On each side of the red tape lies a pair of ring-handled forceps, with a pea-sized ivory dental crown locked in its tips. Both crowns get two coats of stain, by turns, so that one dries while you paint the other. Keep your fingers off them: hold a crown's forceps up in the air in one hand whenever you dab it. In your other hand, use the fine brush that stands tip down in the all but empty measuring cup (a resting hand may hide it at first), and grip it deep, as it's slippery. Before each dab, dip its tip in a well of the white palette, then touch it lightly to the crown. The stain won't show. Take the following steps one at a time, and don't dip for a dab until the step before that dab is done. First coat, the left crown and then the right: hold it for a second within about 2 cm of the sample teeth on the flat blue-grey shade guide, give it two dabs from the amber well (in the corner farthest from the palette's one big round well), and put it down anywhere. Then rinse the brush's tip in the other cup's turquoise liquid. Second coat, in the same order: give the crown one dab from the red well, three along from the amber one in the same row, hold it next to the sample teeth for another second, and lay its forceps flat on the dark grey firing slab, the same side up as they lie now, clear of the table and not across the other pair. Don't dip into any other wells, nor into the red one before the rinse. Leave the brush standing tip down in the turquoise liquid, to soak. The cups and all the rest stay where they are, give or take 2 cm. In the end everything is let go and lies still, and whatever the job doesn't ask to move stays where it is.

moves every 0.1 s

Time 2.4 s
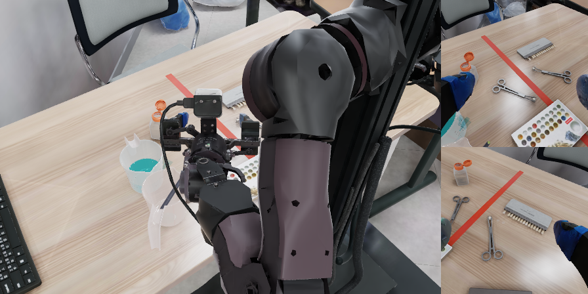C548 R550636435415531542541492591094e628604374 L500634392505527596600498495094e519604295

R494505498499500498491
R488510496497501495491
R479515492495501493485
R472518490494500491489
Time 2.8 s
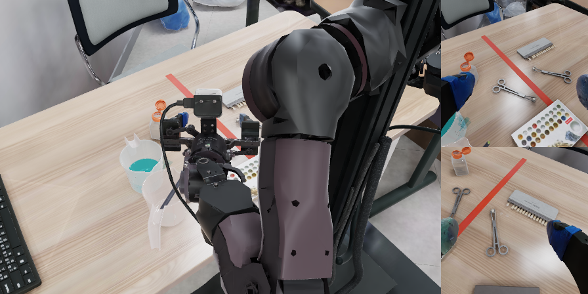C548 R545641434419542541542493590079e625608374 L500634392505527596600498495094e519604295

R473516491495500492494
R472515492495500493488
R471519491494501491488
R470520490494501491494
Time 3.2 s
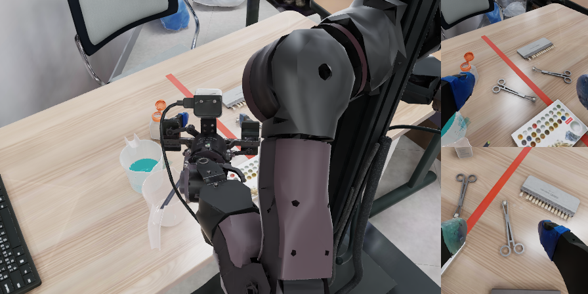C548 R535649430426556538542494590065e616615377 L500634392505527596600498495094e519604295

R469520489494501491488
R469521489493501490489
R469520489493500491494
R470520490494500491488
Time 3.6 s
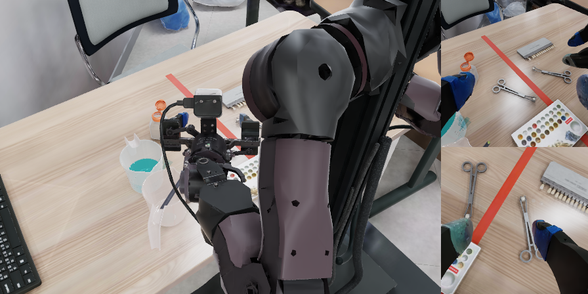C548 R524657426436569533543497590052e603622380 L500634392505527596600498495094e519604295

R470522491494501490488
R470521490494501490494
R470521490494500490488e467505522
R471521490494500490488e469502526
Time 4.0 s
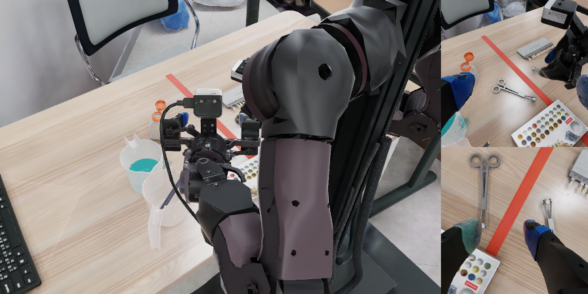C548 R512666422447580527545499589035e589625384 L500634392505527596600498495094e519604295

R475519492495499490494
R482513494496500493500
R487511495497500495500
R490513496498500495500e488497517
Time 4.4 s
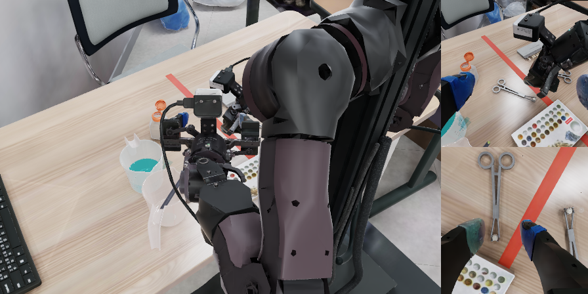C548 R505671419455586522545501589032e580625389 L500634392505527596600498495094e519604295

R491513496498500496500e490496520
R494510500500499496500
R496509501500500496500
R495507499
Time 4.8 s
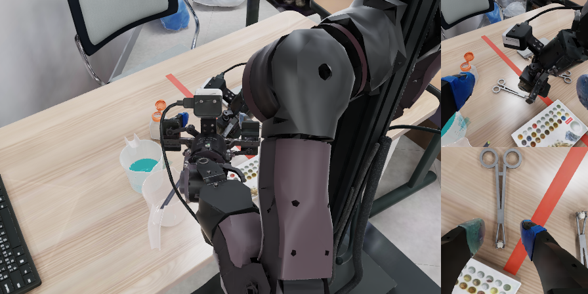C548 R503675419459589520545500589032e577624393 L500634392505527596600498495094e519604295

R495505499e496497513
R498506500500501499500e498496515
R501507504
R501508503501500498500
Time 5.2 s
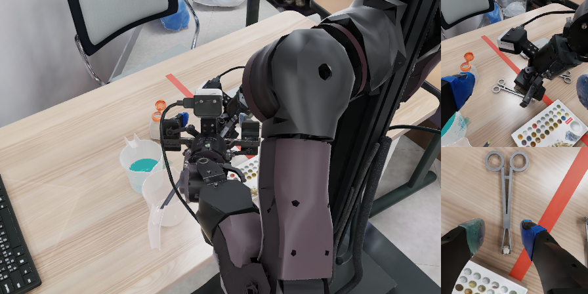C548 R501677418460589520545501589032e575623397 L500634392505527596600498495094e519604295

R501506501
R500503500e499498506
Re500499505
R501501503
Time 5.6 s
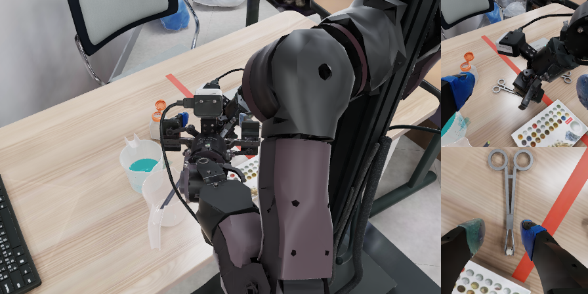C548 R501677417460590519545502589032e575622398 L500634392505527596600498495094e519604295

R502502504
R502501503
R501501502
hold
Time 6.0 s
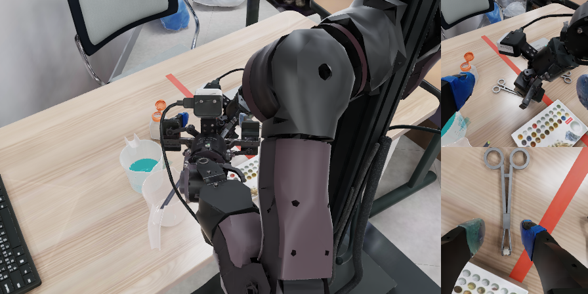C548 R501678418461590519545501589032e574622398 L500634392505527596600498495094e519604295

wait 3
R499506501500500500494
R498512502500500500494
R499518501
R497519499 Le490495497
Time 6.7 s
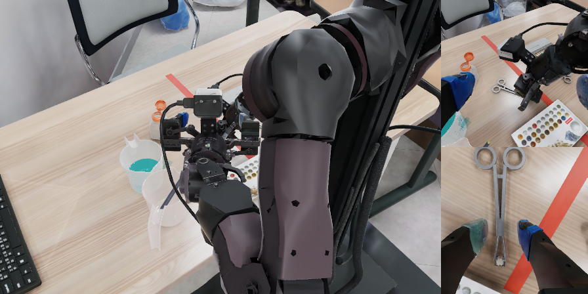C548 R501683419461590521545499589027e573622398 L500634392505526596600498496094e519604295

R499514498e494497506 Le489494497
R500508499e497497509
R499502501501499500481
R501502502500500499481
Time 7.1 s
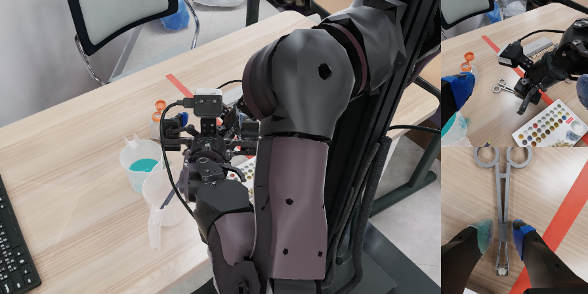C548 R500686419460590520545500589013e571621400 L500634392505527596600498495094e517603294

R501501500500500499491
hold
hold
hold
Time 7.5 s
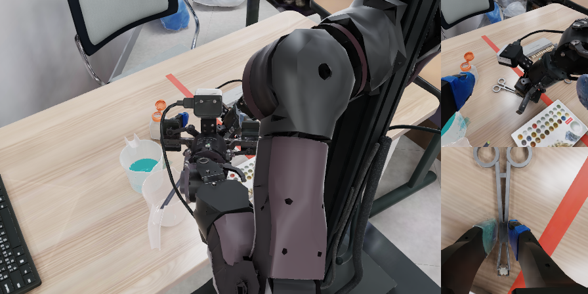C548 R500686419461590520545500589009e571621400 L500634392505527596600498495094e517603294

R500496498499500500492
R500491499500500500492
R500482504501500501492
R502477508501501502492
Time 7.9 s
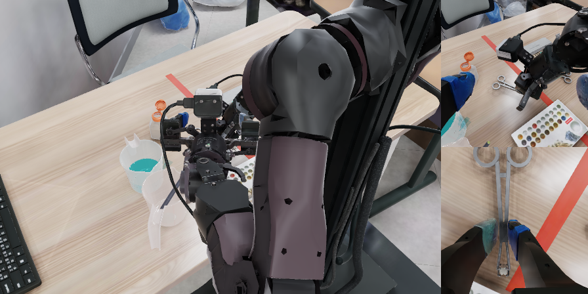C548 R500681420461590520546500589009e573621402 L500634392505527596600498495094e517603294

R505480521503503504492 L499501500498499501495e496497498
R508486530503505506492e515496517 L498503499496497502495e497496498
R509493526502505504492e512496515 L500502499497498502500
R508494530505504504492 L499504499495496502493
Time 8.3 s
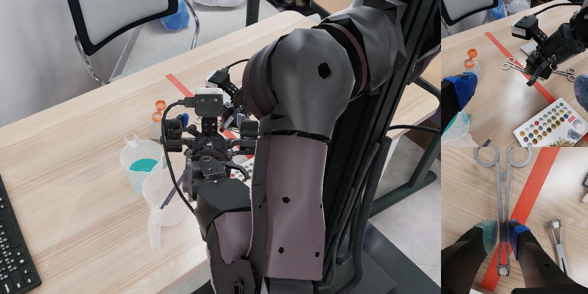C548 R504677429458587526551499586009e579620406 L500635392501530595600500499088e516602294

R504493531504504506492 L497507498492494504493
R508494537504505506492 L497506498491493504500
R511494540505506505492 L497506498491493504493
R511495539504506505492 L497505498491493505493
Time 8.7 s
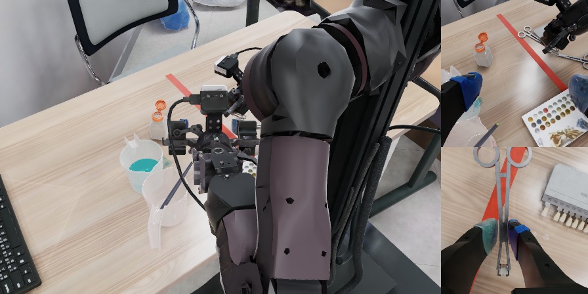C548 R507675442453582533556499583009e582619409 L498638391490543590599507508079e518603294

R510495537504506506492 L497506498491492505500
R510495538504507506492 L497505498491492504493
R511496538504506506492 L497505498491492504493
R511495538504506506492 L495504499492492505500
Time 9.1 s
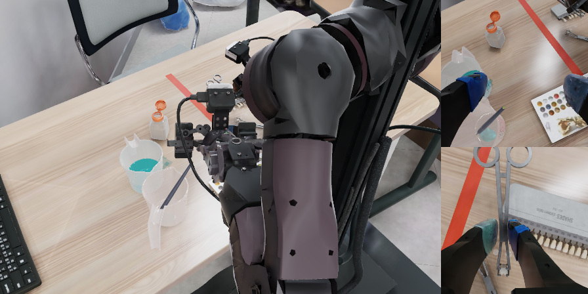C548 R511674456449575541562499578009e583618412 L497641389477554581597515517070e521605295

R512498538504507505492 L495506499490491505493
R511500537504506506492 L494507498488490506493
R507501524502504504492 L497502501493493504500
R505508514501503501492 L497502500493493504493
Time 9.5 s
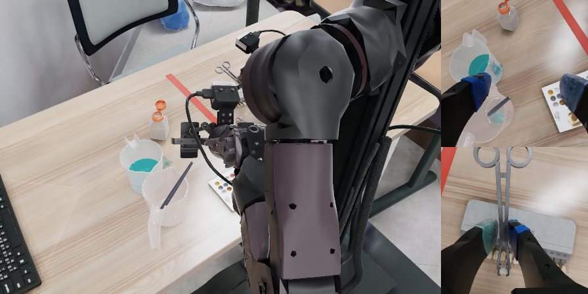C548 R515675468448571548567499574009e582616414 L495645388465564569594525525062e524609299

R501513509501502502492 L494506498489490506493
R500514505 L494507499488488506489
R500511502 L495508499487488506492
R499504501 L495509498487489506490
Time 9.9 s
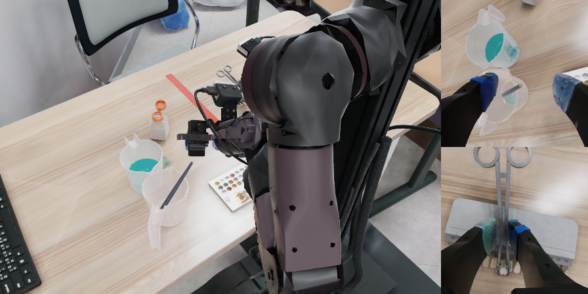C548 R515680470448570549569500573009e579616414 L493648386449571548586540532049e528616307

L495509498487489506493
R498498501 L495509497487488506490
R497498501 L496508499489490505493
R497497501 L497506500493493504500
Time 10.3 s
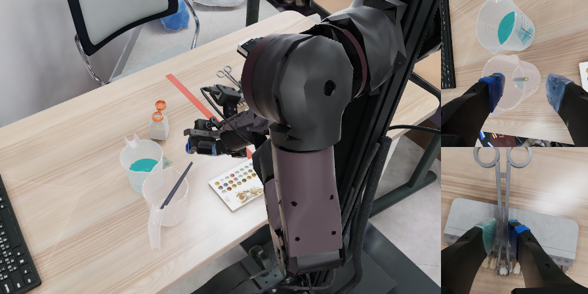C548 R515680470448570549569500573009e578616414 L491651384437572528577553536038e532621317

R498498500 L497505499493493504494
L497506497492492503494
L497506499492493503500
L497505499493494503500
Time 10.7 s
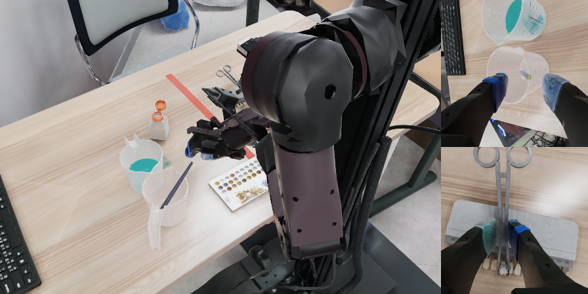C548 R515680470448570549569500573009e578616414 L489654383431572513571561536032e534623323

L498504500495495503500
L499501500498497502500
hold
hold
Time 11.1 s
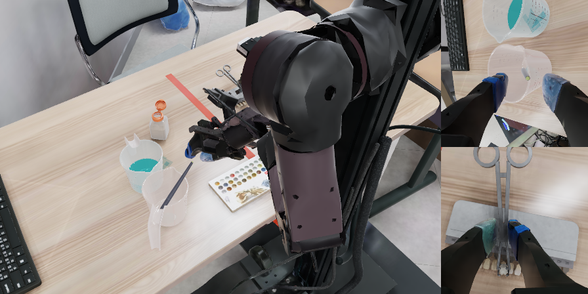C548 R515680470448570549569500573009e578616414 L489655383430571509568564535032e534624325

hold
hold
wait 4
L497506497497498498495
L495513494494496497495
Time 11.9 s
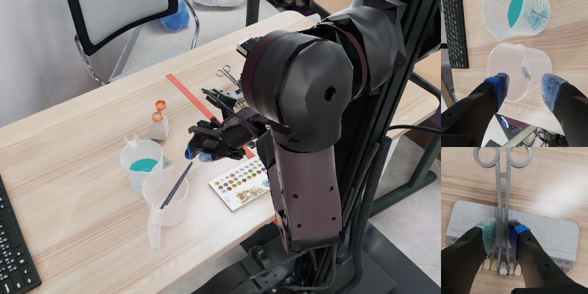C548 R515680470447570549569500573009e578616414 L489655383430571507568564536030e534624326

L491518491492494496493
L490521490491493495495
L490516492494495497500
L493511494496497498500
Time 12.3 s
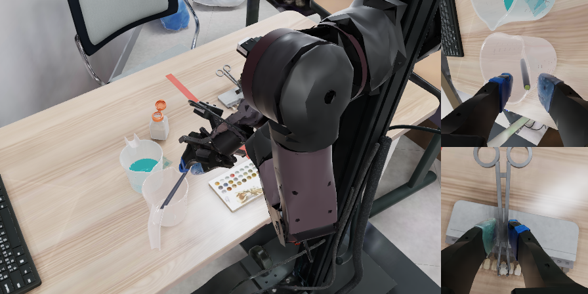C548 R515680470447570549569500573009e578616414 L485662379434575494568564535023e533625330

L496506496498499499477
L498502499499500499477
L499501500499500499491
L499501500500500500495
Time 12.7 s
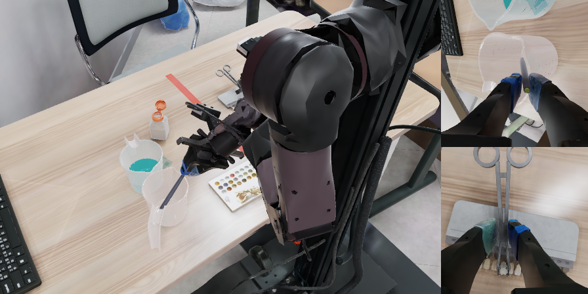C548 R515680470447570549569500573009e578616414 L485663379434575492569564535006e532625330

L499501499500500500495
L500501498500500500495
L500499498502501498495
L499497497504503497495
L499493494509505494495
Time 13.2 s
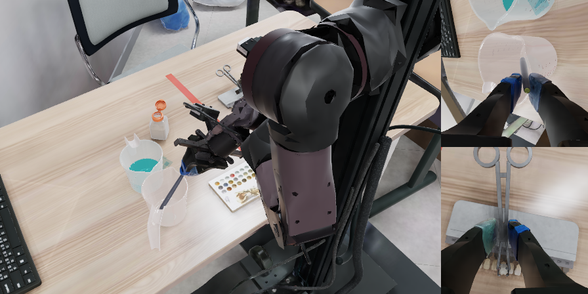C548 R515680470447570549569500573009e578616414 L484663379436577495571561536006e532625329

L498490491512507492495
L497489490514508491495
L496488489515508491495
L494489488515508491495
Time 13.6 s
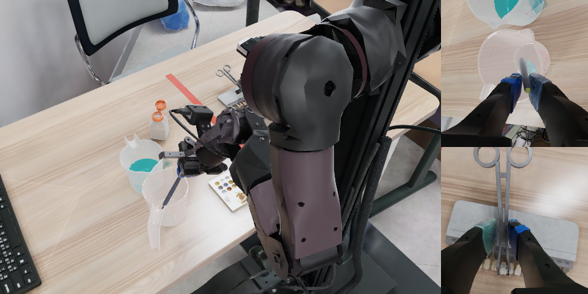C548 R515680470447570549569500573009e578616414 L484659376451584522584540537006e530620314

L492489487514508492495
R500498500 L491491486513509492495
R500495500 L490492487513509492495
R500491498 L491486488510510493495
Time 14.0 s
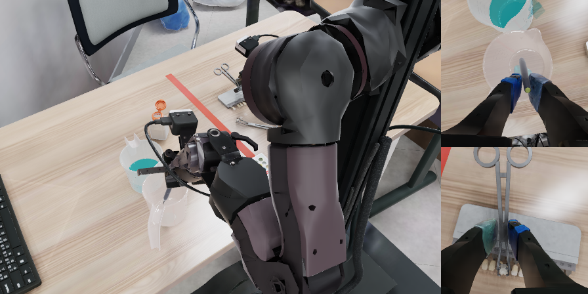C548 R514678469447569549568501573009e579616414 L481655372467583545593520531006e526612302

R502489497500500498492 L492481489506513494495
R501490489498499497492 L494472492504516495495
R499492483496499496492 L494466495502518496495
R498497476495499494492 L494464496500519498495
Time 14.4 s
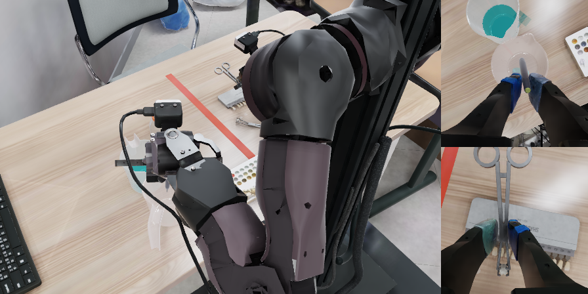C548 R514674465451574546568500573009e583617413 L480643370487582556599509509006e516604296

R498499472494499493492 L494464497500519498495e461466487
R497500469494498493492 L498468505499519499495e456464492
R497500469494498493492 L501474512496518501495
R497500471494498494492 L509485522495515503495
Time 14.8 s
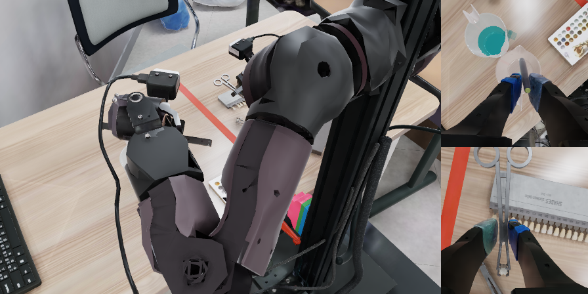C548 R514674454458582538568500573009e584618412 L480632373503584555598508483006e500592294

R497500472495498494492 L513494529495511505495
R498500480497499496492 L514498524497508503495
R497500478496499496492 L517509514501506498495
R499501475495499494492 L523521508504503494495
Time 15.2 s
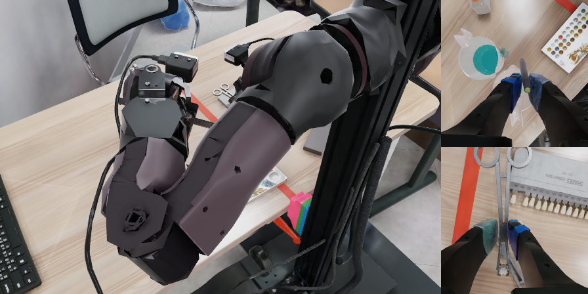C548 R514674446465588533568500574009e583618411 L486633381508584553596508473006e489586299

R497501479496498496492 L518518503502501495495
R497501481496498496492 L516519498504499494495e507502495
R500501480496499495492 L517524496508498492495e517508490
R498499479496499496492 L520530490505498490495
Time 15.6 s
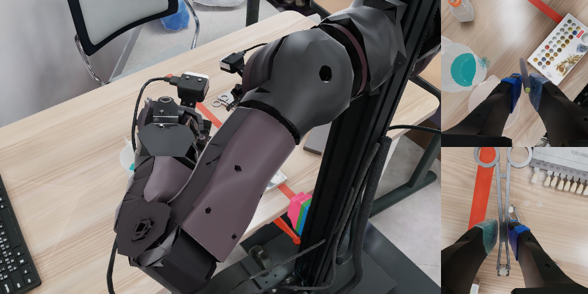C548 R513674438470592527567500574009e581618410 L493641381514578560597502474006e493589297

R497498479496499496492 L517528489507496492495
R498500480497499495492 L513524489510494495495
R497499483497498496492 L512523487508494495495
R497498489498498498492 L508518489506494497495e516501492
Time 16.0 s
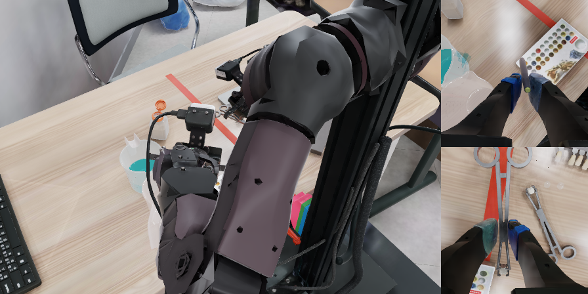C548 R513674430475595521566500575009e579619409 L497650378514569571598499481006e503593293

R498498494 L505514490506494499495e512499494
R498499495500500499492 L504512491505495499495
R499500495 L504511492504496499495
R499500496499499499492e497503493 L503508494503497500495
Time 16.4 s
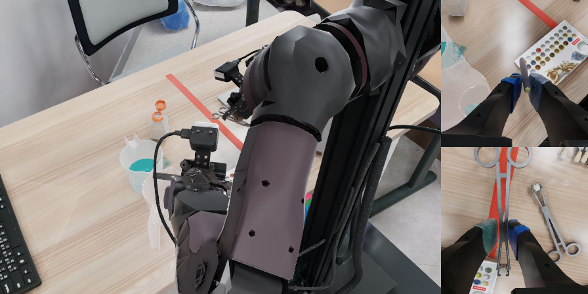C548 R513674429476595521566500575009e579619408 L498654375510563577599500487006e507593291

R500500498e497503493 L503506496502498499495
R499501496 L502506496502498499495
R500502497 L502507496503497500495
R500501498 L502507496503497500495
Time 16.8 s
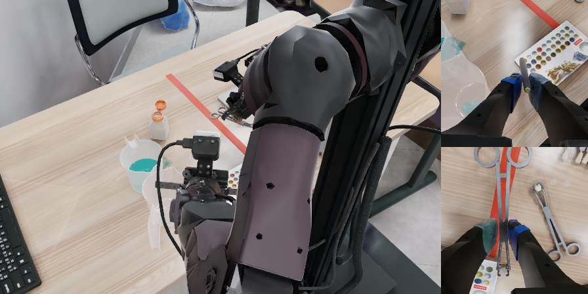C548 R512673428476595520566500576009e578619407 L499656374508560580600500490006e510594291

L503505496
L502503498
hold
hold
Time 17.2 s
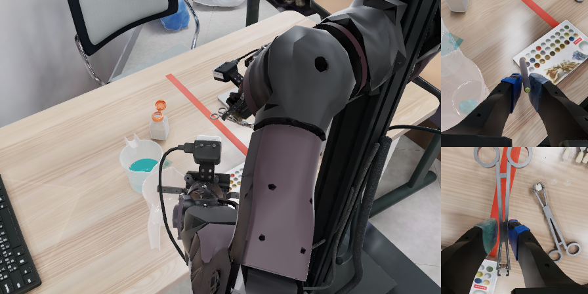C548 R512673428476595520565500576009e578619407 L500657373507559580600500491006e511594290

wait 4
L500501499
L501503499
L501505499500499500495
L502507500
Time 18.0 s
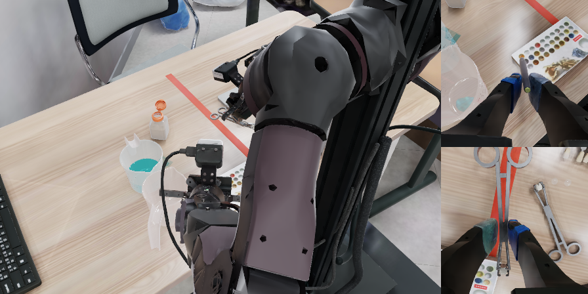C548 R512673428476595520565500576009e578620407 L500659372507560580600500492006e511595290

L501504501
L500503501
L500504500
L500503500
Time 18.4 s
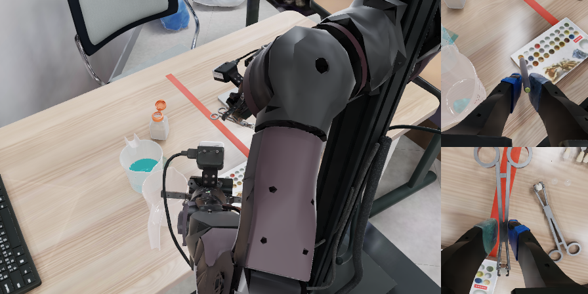C548 R512673428476595520565500576009e578620407 L501660373507558581600500492006e512596291

L499502499
L499502499
L499502499
L499502499
L500502498
L500502498
L500502499
hold
hold
L500501498
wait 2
L501491501
L502481503
